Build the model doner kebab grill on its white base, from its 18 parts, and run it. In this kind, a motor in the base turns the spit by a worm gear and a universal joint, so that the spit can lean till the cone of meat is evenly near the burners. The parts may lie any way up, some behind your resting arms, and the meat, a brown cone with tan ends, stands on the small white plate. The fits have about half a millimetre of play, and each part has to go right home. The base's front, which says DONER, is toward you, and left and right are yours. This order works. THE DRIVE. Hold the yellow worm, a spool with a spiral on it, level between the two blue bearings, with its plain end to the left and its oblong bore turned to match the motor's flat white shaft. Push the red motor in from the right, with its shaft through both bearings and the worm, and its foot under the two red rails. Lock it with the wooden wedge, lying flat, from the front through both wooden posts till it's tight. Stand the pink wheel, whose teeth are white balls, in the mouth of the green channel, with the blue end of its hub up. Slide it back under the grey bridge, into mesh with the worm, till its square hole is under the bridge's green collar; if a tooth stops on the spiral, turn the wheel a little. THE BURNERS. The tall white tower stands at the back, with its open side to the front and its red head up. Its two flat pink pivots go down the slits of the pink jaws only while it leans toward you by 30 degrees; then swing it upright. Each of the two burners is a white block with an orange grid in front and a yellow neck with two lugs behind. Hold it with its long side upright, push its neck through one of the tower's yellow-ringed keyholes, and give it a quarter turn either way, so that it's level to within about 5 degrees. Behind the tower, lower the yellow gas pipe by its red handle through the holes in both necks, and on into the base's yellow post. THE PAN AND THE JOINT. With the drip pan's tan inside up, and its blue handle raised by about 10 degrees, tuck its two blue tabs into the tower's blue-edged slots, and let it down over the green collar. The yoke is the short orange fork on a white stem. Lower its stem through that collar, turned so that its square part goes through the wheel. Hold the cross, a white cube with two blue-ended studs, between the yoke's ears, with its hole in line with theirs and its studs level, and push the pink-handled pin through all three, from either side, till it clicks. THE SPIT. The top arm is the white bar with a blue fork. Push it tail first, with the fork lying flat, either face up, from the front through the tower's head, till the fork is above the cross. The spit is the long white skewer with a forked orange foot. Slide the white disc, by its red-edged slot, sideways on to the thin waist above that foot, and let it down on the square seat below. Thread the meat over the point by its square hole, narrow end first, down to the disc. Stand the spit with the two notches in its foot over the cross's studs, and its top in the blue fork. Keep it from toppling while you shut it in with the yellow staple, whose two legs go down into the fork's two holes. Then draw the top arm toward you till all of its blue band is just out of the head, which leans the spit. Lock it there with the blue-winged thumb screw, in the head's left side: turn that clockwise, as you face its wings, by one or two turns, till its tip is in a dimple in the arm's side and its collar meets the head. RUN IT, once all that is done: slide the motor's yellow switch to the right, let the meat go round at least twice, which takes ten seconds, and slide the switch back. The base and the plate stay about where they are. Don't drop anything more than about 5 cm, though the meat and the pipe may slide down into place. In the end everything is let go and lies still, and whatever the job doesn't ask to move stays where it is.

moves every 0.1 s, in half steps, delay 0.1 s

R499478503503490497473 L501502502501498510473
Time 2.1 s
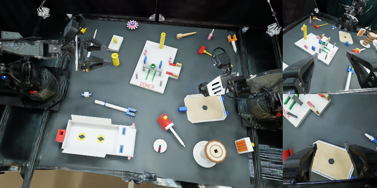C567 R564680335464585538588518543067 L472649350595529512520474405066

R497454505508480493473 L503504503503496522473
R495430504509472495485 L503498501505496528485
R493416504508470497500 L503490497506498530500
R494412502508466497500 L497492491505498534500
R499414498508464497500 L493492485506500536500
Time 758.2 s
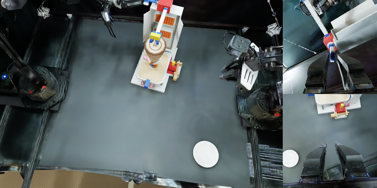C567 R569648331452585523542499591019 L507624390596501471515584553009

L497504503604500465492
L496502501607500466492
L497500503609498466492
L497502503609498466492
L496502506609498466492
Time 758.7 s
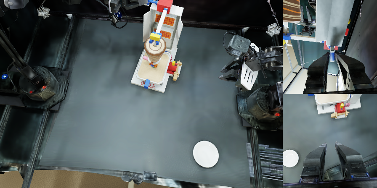C567 R569648331452585523542499591019 L507624390596500471529507595009

L497500505611500465492
L497500505611500467492
L497500503611500467492
L497502503611500467492
L497502505613498464492
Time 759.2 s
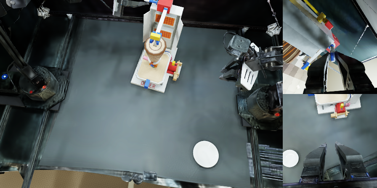C567 R569648331452585523542499591019 L508623390596500471519424562009

L497500503613498464492
L497502503613498466492
L497500503613500466492
L495498504615500466492
L496500501615500466492
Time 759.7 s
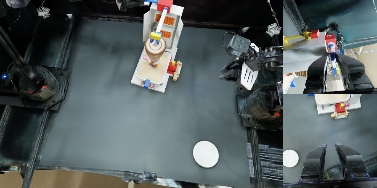C567 R569648331452585523542499591019 L508623390596499471493402479009

L496500499615500466492
L496498499615498466492
L495498497615500466492
L495498497615500466492
L496500499613498466492
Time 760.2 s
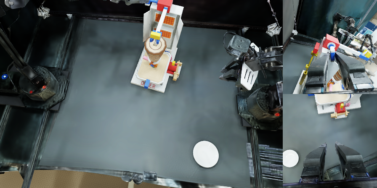C567 R569648331452585523542499591019 L508624390595500470472462412009

L495498497613498464492
L495500497611498465492
L495500497609498466492
L495500497609498468492
L494498496584498474492
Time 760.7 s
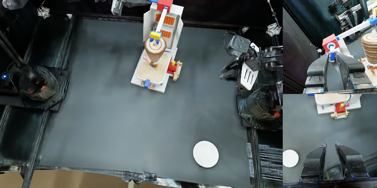C567 R569648331452585523542499591019 L508624390596500470475554419009

L494500496558500483492
L495500497527500491492
L495500497509500497492
L495500497
L495500497
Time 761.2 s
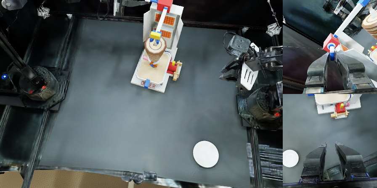C567 R569648331452585523542499591019 L508624390596501471482580442009

L495498497
L495500497
L495500497
L496500499
hold
hold
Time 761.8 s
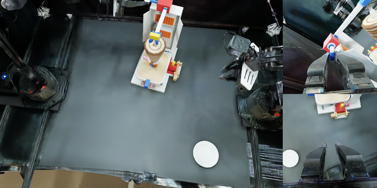C567 R569648331452585523542499591019 L508624389596500471482580442009

hold
L498500501500500500540
L498500501500498500540
L498502501500498500536
L499500503500500500516
hold
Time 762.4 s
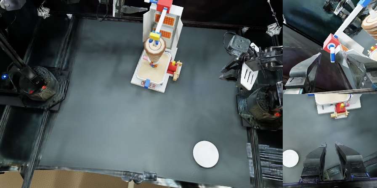C567 R569648331452585523542499591019 L508624389596500471482580442051

hold
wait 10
L500500500458500514500
L500502500415500529500
L500502500391500534500
L501502504389500535500
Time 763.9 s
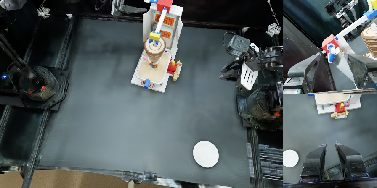C567 R569648331452585523542499591019 L508624389595501470474552419053

L501500504389500535500
L499498504389498535500
L499498503389500535500
L499498504389500535500
L499500504389500535500
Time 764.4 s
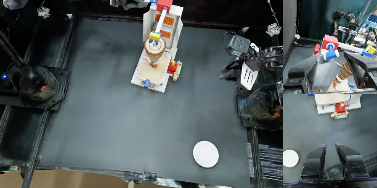C567 R569648331452585523542499591019 L508623389595500470473457414053

L499500503391500534500
L499498503391500534500
L499498504391500534500
L499496504391498534500
L499500504391498534500
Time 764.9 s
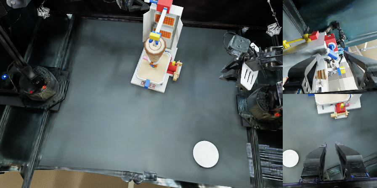C567 R569648331452585523542499591019 L508624389595500470496401486053

L499500504391498534500
L499504503389500535500
L498504501431500521500
L497504499475498508500
L496506499
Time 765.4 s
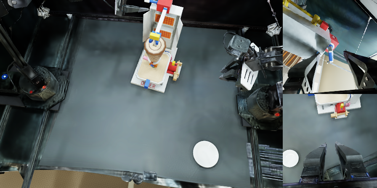C567 R569648331452585523542499591019 L509623390595499470517420557053

L497506499
L497504497
L496506499
L496504499
hold
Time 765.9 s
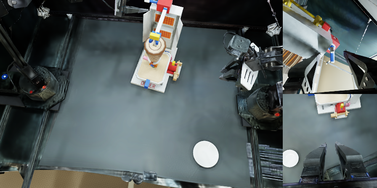C567 R569648331452585523542499591019 L509624390596500471518421558053

L497496499
L498494501
L500496500
hold
hold
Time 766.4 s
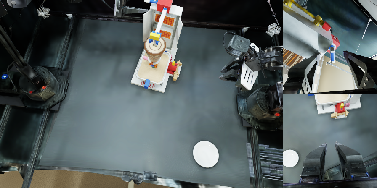C567 R569648331452585523542499591019 L508624390596500471518420558053

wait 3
L499500498500502500460
L498498501500500500460
L500500500500500500460
L500502500498502501479
L501500497500502500492
